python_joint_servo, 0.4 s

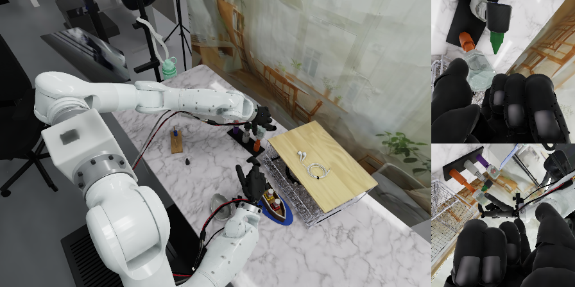R joints -104 -57 76 -95 -15 -35 -11, 404 -132 224, 8 97 21, -99 11 -11, 29, tips 0 -124 193, 17 -152 190, 11 -119 114, 15 -111 103, 21 -115 96. L joints 31 -82 -23 -56 65 -2 -36, 623 -11 155, 2 9 -100, 96 -26 0, 43, tips -37 128 204, -28 174 203, -11 118 119, -7 114 105, 2 117 92. Camera 42 -428 964, 37 47 -80, 79 -61 0
right.servo_j([-1.809, -0.990, 1.329, -1.653, -0.266, -0.608, -0.194])
right.gripper.move(0.029)
right.move_thumb(0.000, -0.124, 0.193)
right.move_index(0.017, -0.152, 0.190)
right.move_middle(0.011, -0.119, 0.114)
right.move_ring(0.015, -0.111, 0.103)
right.move_little(0.021, -0.115, 0.096)
left.servo_j([0.542, -1.436, -0.407, -0.985, 1.126, -0.030, -0.629])
left.gripper.move(0.043)
left.move_thumb(-0.037, 0.128, 0.204)
left.move_index(-0.028, 0.174, 0.203)
left.move_middle(-0.011, 0.118, 0.119)
left.move_ring(-0.007, 0.114, 0.105)
left.move_little(0.002, 0.117, 0.092)

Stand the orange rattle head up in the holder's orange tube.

right.gripper.move(0.032)
right.move_index(0.018, -0.152, 0.190)
left.servo_j([0.552, -1.447, -0.400, -0.959, 1.133, -0.027, -0.604])
left.gripper.move(0.000)
